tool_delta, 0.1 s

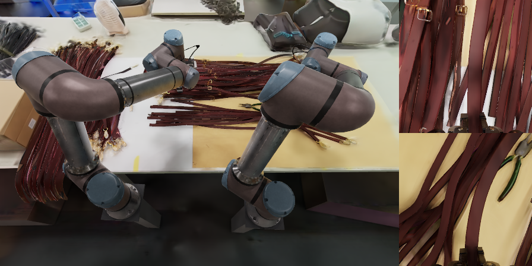R 485 838 706, 0 100 0, -48 0 88, 13. L -105 840 730, -1 100 0, 12 0 -99, 15. Camera 970, 0 87 49, 100 0 0

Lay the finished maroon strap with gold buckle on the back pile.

R449586500500500504487 L520380499500500504485
